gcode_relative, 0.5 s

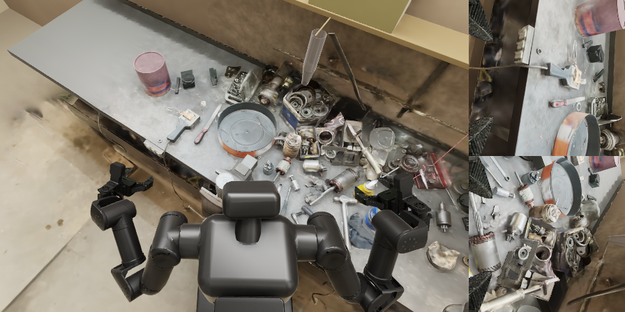R 268 -448 283, 76 29 -58, 36 -93 0, 95. L 379 448 142, 76 -30 -58, -37 -93 -2, 95. Camera -191 18 1293, 49 2 -87, 1 -100 -2

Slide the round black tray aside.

T1 G91 G1 X26.3 Y10.4 Z-5.7 A3.1 B-1.6 C1.7 S94.6
